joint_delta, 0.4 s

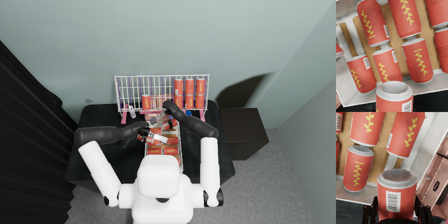R joints 99 6 -120 -54 31 22 66, 542 -28 150, 10 -2 -99, 93 36 8, 63. L joints -122 31 134 -110 -44 40 -36, 419 140 160, 24 3 -97, -93 28 -23, 63. Camera -101 -23 1324, 54 0 -84, 1 -100 0

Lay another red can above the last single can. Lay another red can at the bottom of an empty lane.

R558516484414451467484488 L454602533461690405449487
